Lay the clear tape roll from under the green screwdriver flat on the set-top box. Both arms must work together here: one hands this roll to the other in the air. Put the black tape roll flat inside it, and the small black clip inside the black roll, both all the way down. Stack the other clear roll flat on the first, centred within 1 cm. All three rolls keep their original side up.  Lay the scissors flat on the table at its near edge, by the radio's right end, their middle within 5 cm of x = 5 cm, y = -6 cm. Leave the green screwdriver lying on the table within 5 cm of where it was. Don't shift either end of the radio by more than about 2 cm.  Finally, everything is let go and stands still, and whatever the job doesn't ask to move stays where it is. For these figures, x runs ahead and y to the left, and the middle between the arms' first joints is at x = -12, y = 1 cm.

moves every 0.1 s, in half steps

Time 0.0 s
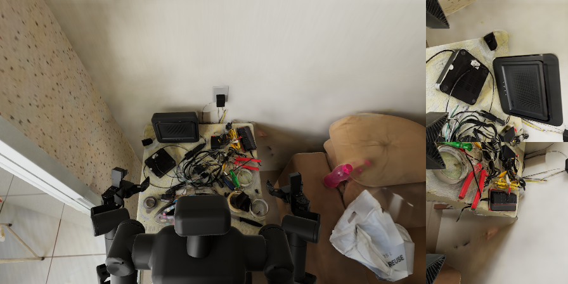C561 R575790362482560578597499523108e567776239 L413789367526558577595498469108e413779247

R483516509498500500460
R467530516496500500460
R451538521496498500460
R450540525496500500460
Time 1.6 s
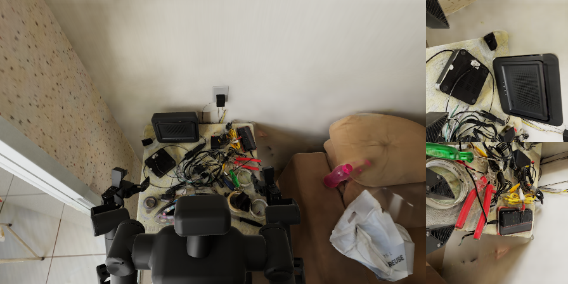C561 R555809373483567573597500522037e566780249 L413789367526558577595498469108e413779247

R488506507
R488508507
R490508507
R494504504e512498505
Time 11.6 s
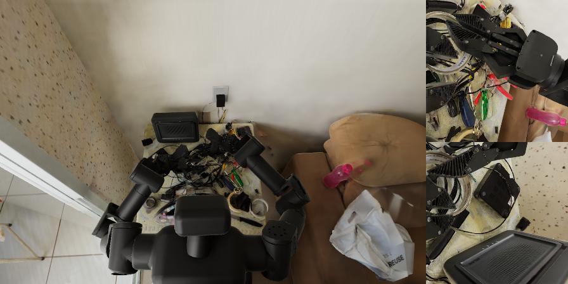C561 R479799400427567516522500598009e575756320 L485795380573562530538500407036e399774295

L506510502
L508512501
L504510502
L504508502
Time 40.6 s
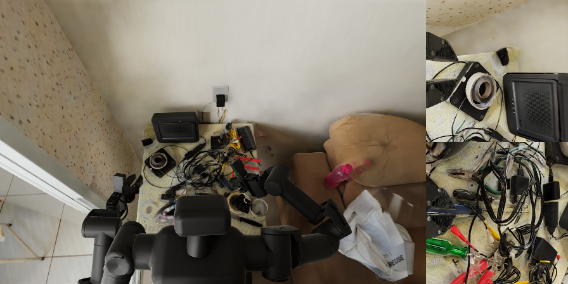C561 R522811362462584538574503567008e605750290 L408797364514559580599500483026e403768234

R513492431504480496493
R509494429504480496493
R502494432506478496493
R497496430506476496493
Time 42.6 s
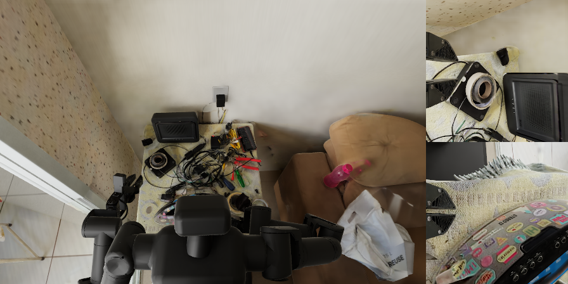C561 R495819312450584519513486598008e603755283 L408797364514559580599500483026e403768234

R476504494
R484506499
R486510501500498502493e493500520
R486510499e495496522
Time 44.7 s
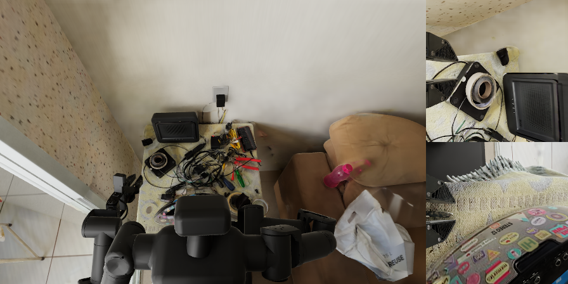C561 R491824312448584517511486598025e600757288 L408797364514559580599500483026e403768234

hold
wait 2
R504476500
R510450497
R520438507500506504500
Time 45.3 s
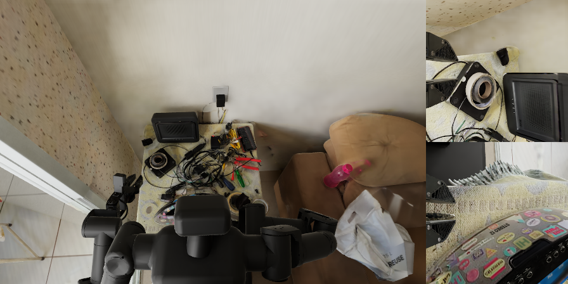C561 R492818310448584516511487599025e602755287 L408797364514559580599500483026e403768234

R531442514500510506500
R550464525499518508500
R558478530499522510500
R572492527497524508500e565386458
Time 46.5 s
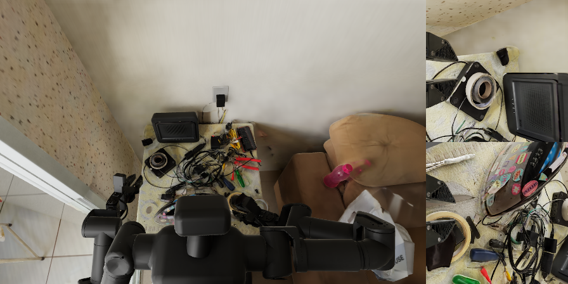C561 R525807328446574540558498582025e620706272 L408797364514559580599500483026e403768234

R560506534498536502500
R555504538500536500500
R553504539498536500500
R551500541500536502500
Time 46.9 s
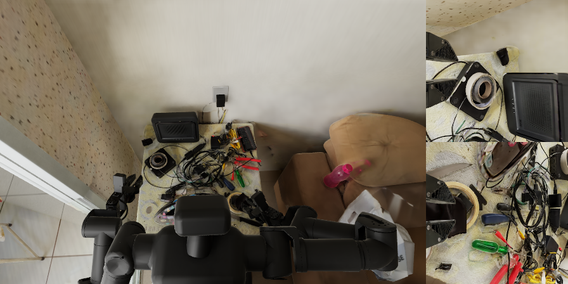C561 R538808337459574554580500560025e620703272 L408797364514559580599500483026e403768234

R551500545502536500500
R551504543500536500500
R545504545502536502500
R526504528502520500500
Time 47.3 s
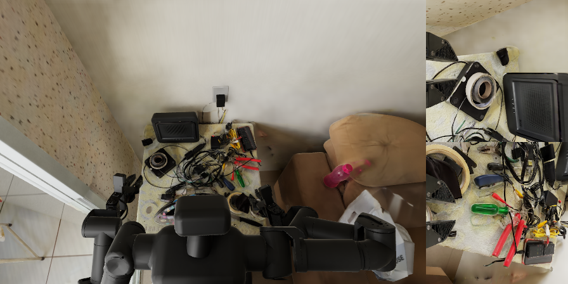C561 R548809346474573563592500539025e620706272 L408797364514559580599500483026e403768234

R517512521500510500500
R524516526500512500500
R524516530502514500500
R511508521502508502500
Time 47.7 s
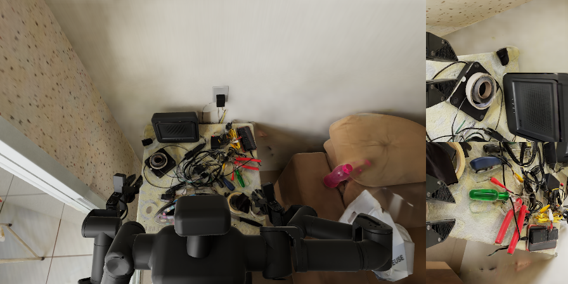C561 R553813350479574564595500531025e620710272 L408797364514559580599500483026e403768234

R507510516
R507512516
R505512516
R503510512
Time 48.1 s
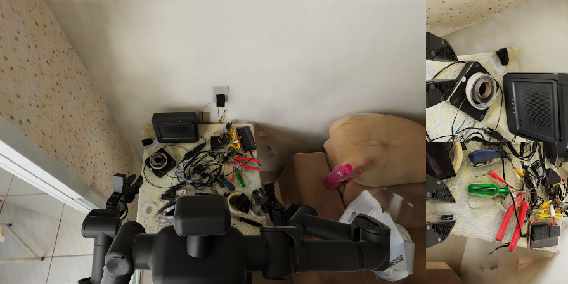C561 R554815352479573565595500530025e620712272 L408797364514559580599500483026e403768234

R505508510
R505506510
R503506510
R503508510
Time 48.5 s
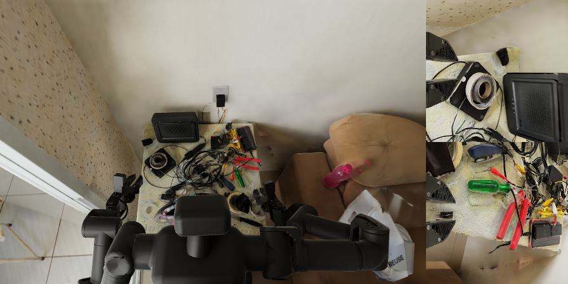C561 R555817353479573565595500530025e620714273 L408797364514559580599500483026e403768234

R501504510
R500500506
R498498504
R498498504
R498498504
R500498504
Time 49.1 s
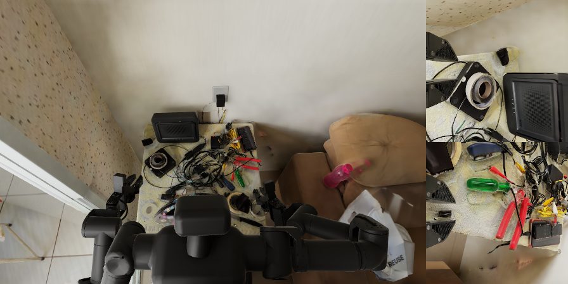C561 R555818354479573565595500530025e620715273 L408797364514559580599500483026e403768234

R500498502
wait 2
R498504502
R498510502
R500510502
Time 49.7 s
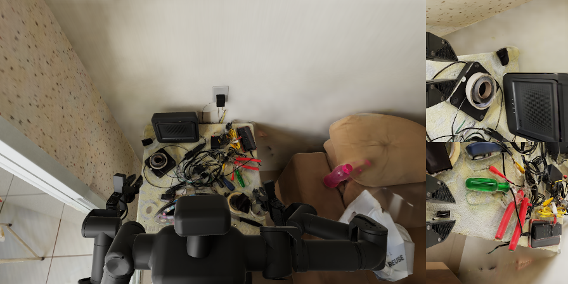C561 R555818355479573565595500530025e620716273 L408797364514559580599500483026e403768234

R500512500
R498514498
R498514498
R500514496498498500500
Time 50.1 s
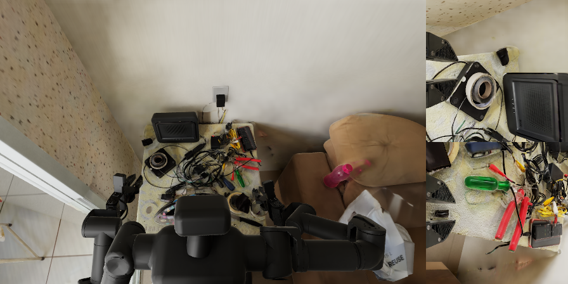C561 R555820356479573565595500531025e620718273 L408797364514559580599500483026e403768234

R500516496
R500516496
R498516496
R498516496
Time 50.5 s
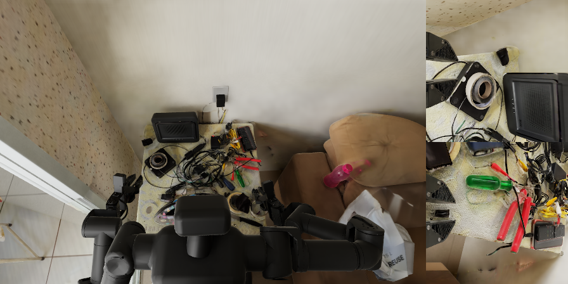C561 R555822356479573565595500531025e620720273 L408797364514559580599500483026e403768234

R498514496
R498514494
R499512492
R499512492
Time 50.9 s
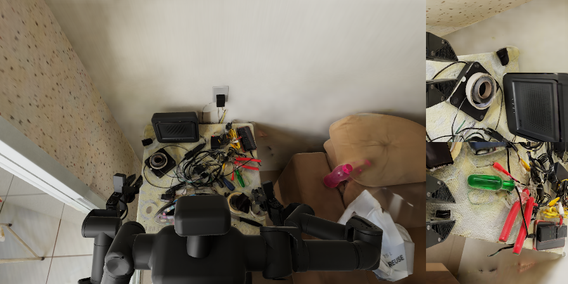C561 R555824356479573565595500531025e619722273 L408797364514559580599500483026e403768234

R500512494
R500508494
R500506494
R500504496
R500504496
R500504496
R500504496
R500504496
R500500500
hold
R500498500
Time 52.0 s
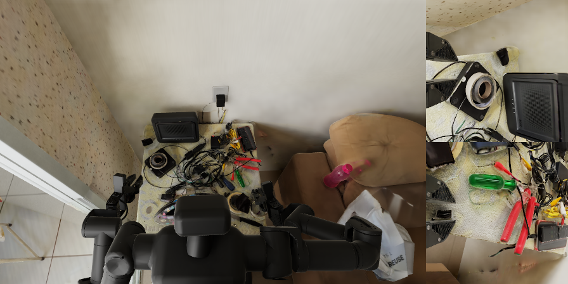C561 R555825356478573565595500531025e619722273 L408797364514559580599500483026e403768234

R502496500
hold
hold
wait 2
R502474502
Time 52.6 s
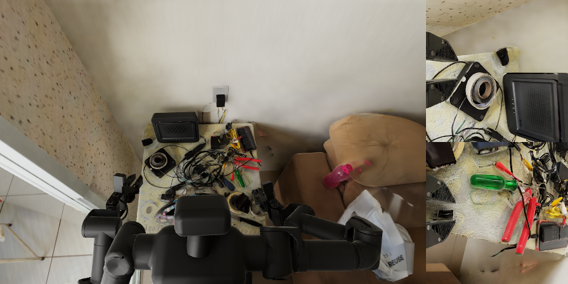C561 R555824355478574564595501531025e619720273 L408797364514559580599500483026e403768234

R502450500502498500500
R518454501504482500500
R534472496502468500500
R552488495502468496500
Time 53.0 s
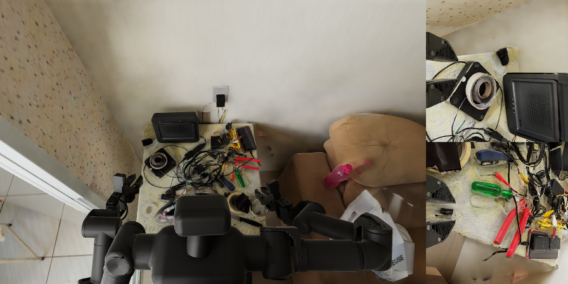C561 R558817354467573560589501546025e620709272 L408797364514559580599500483026e403768234

R552496495502468496500
R549502491500466498500
R551502491500466498500
R549502491502468496500
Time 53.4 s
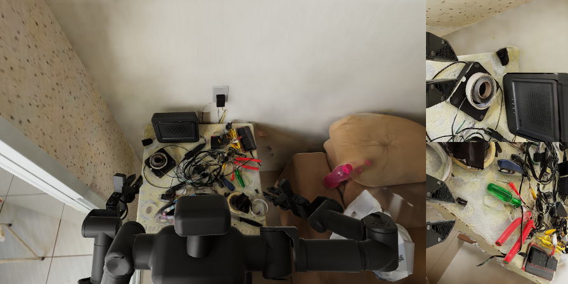C561 R566816352453573550573501568025e620702272 L408797364514559580599500483026e403768234

R547502491502468496500
R530502494500482498500
R530502498500484498500
R524500494500478500500
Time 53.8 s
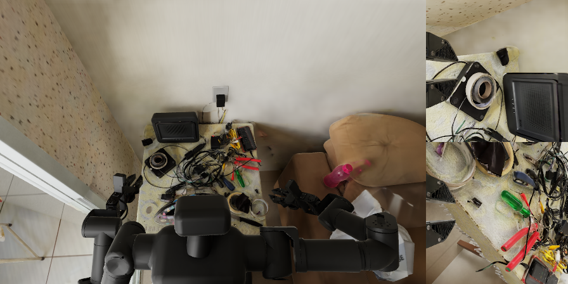C561 R573817349446573541561501580025e620702272 L408797364514559580599500483026e403768234

R530500500502482500500
R516498501502488500500
R514498501502490500500
R510498501502488500500
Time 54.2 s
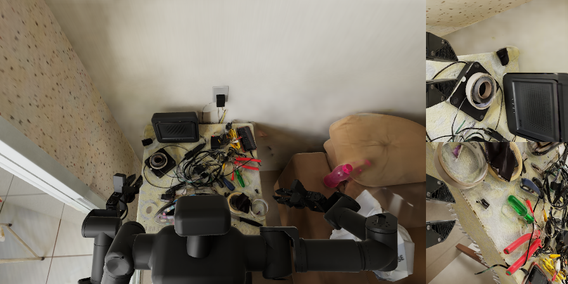C561 R576817348442573535552500585025e620703272 L408797364514559580599500483026e403768234

R514500503502490500500
R510498503502490500500
R512498501502490500500
R510496503502490500500
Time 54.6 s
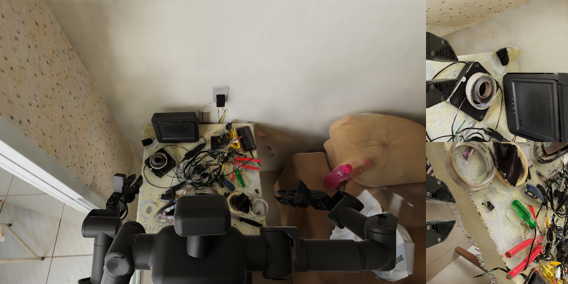C561 R579817348440573531546500589025e620705272 L408797364514559580599500483026e403768234

R508498503502494500500
R502496506
R500498504
R498498502
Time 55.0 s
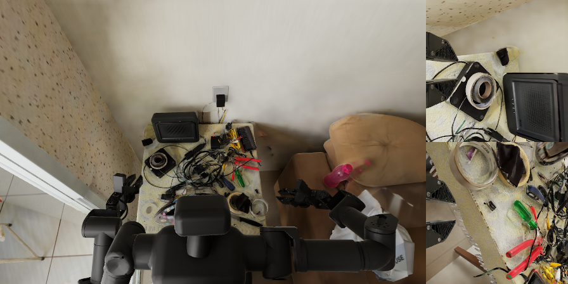C561 R580817348439573530544500590025e620705272 L408797364514559580599500483026e403768234

R498498502
R498498502
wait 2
R484498507500514500500
R471498510500528500500
R460502503498532500500
R458504499496534500500
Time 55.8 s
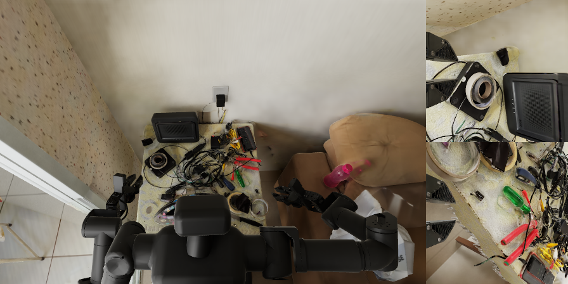C561 R575816352446573542559498581025e620703272 L408797364514559580599500483026e403768234

R456504499496536502500
R456504499498536502500
R456504501498536502500
R454502501498536502500
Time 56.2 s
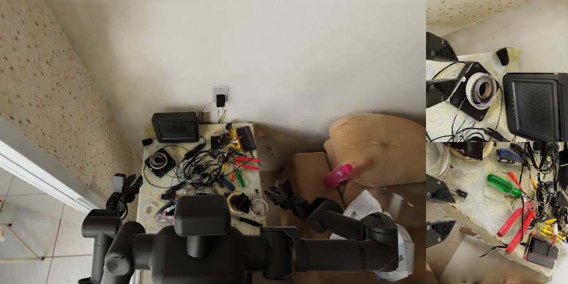C561 R567817354461573557582498558025e620703271 L408797364514559580599500483026e403768234

R468500498498520502500
R470502498498516502500
R480504503498522500500
R468500500498520502500
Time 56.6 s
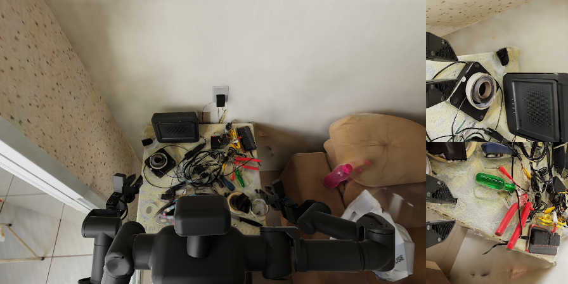C561 R562817355470573562590499544025e620707272 L408797364514559580599500483026e403768234

R482500501500512502500
R482500501500508502500
R488502501498512500500
R482500501498512502500
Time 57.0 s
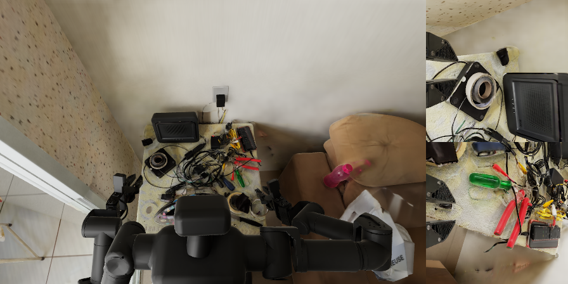C561 R559817355475573564593499536025e620711272 L408797364514559580599500483026e403768234

R484498503500510500500
R486500501500510500500
R484500501500510502500
R490502501500506502500
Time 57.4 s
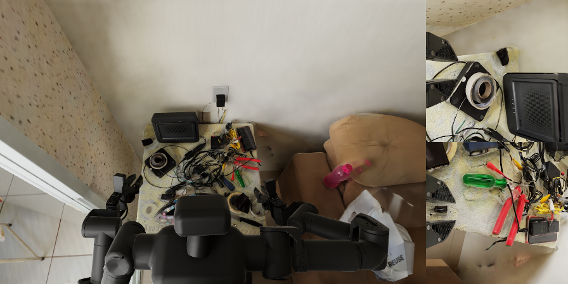C561 R556817356480573566595499530025e620715273 L408797364514559580599500483026e403768234

R494502498
hold
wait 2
R500506498
R498512498
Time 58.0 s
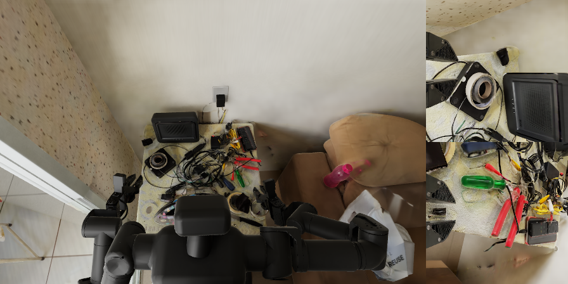C561 R556817356480572566596500529025e620716273 L408797364514559580599500483026e403768234

R500512498
R500514496
R500516496
R498514496
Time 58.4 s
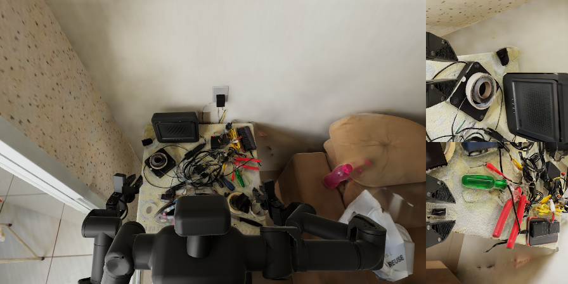C561 R555819357480572566596500529025e620718273 L408797364514559580599500483026e403768234

R500514494
R500516496
R500516494
R500516494
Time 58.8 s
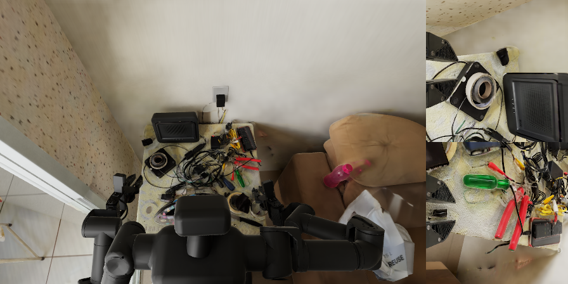C561 R555821357480572566596500529025e620720273 L408797364514559580599500483026e403768234

R500516494
R500514496
R500512496
R500512496
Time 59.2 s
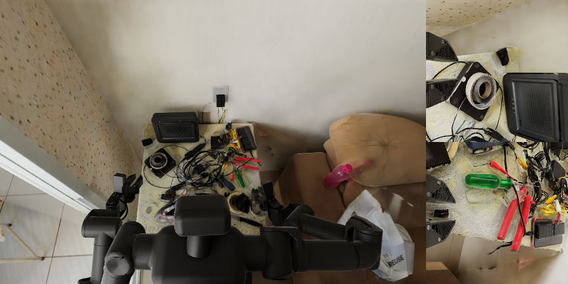C561 R555823357480572566596500529025e619722273 L408797364514559580599500483026e403768234

R502512496
R502510496
R502508494
R500506494
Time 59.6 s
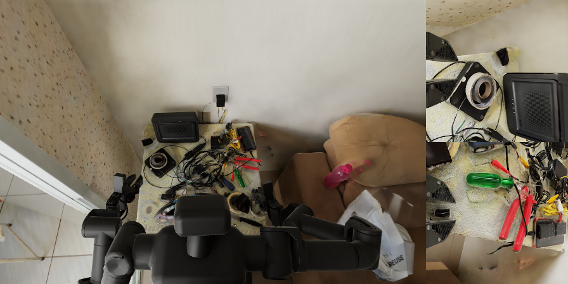C561 R555824357480572566596500529025e619723273 L408797364514559580599500483026e403768234

R500504494
R500504496
R500504496
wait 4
R500500500498498500475
R500500500500498500475
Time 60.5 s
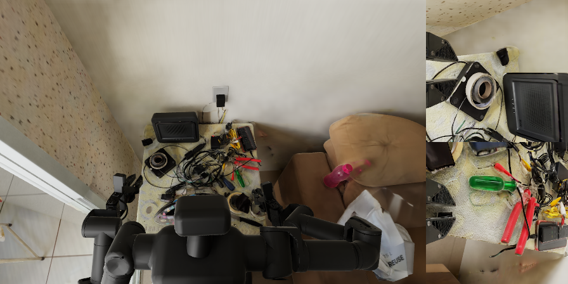C561 R554825356479573565595500530014e619723273 L408797364514559580599500483026e403768234

R506500502500500498483
R504500502500500498490
R500500500500500500490
R500500500500500500490
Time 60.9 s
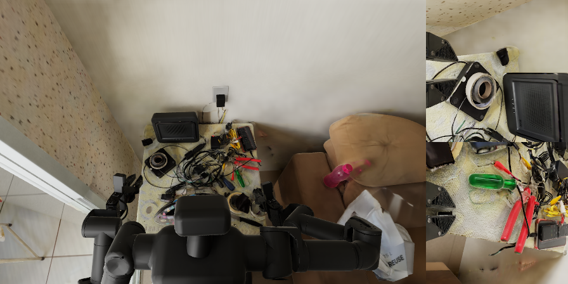C561 R555825356480573566595500530011e619722273 L408797364514559580599500483026e403768234

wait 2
R500474500
R500450500
R491432509
R483430511502496500490
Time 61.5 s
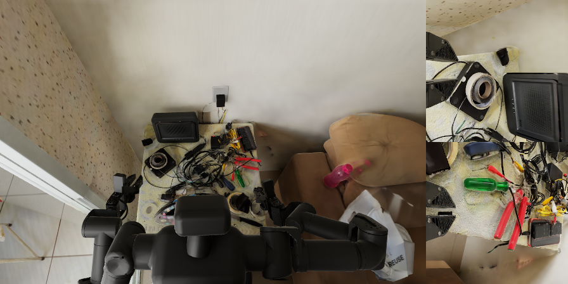C561 R554816355480574565595500530011e620716273 L408797364514559580599500483026e403768234

R461442523502488502490
R448456532504484502490
R436470536504484502490
R430480535504484502490
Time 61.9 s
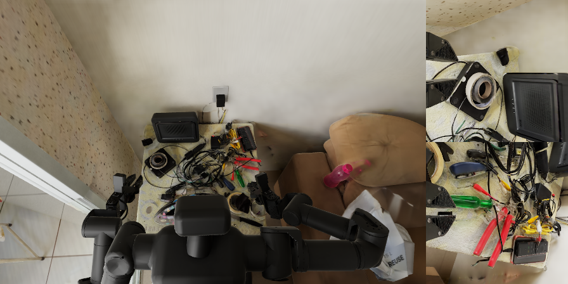C561 R546810359474574562592500539011e620717275 L408797364514559580599500483026e403768234

R430480537504484504490
R432482537504484502490
R434482538504484502490
R430482539504484504490
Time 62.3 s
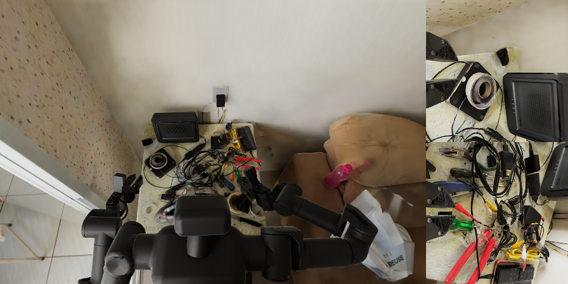C561 R531808366465573559586500551011e616730281 L408797364514559580599500483026e403768234

R432482537504484504490
R432484535504484504490
R432484535506486502490e464560536
R430486533504486502490e460558537
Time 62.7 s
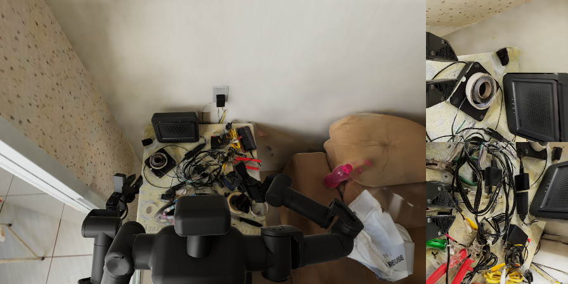C561 R518807371458572556580500560011e610741289 L408797364514559580599500483026e403768234

R428486529504486506490
R432486531504486504490
R431490525502486504490
R428488527504486504490
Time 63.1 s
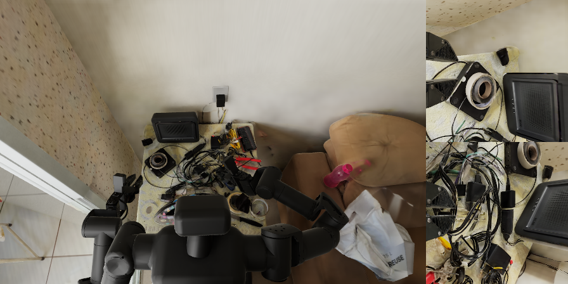C561 R504805377451570553574500568011e602749297 L408797364514559580599500483026e403768234

R429492525504486504490
R429492521504486504490
R431494521504486504490
R427494519504486504490e452530529
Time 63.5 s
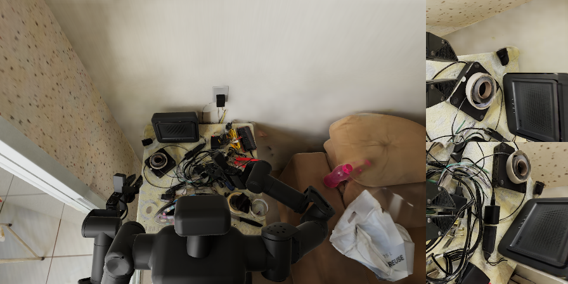C561 R490804381445567549566500575011e594754305 L408797364514559580599500483026e403768234

R429496519504488504490e450530527
R427492517503488508490
R429494517504488506490
R429494517504488504490
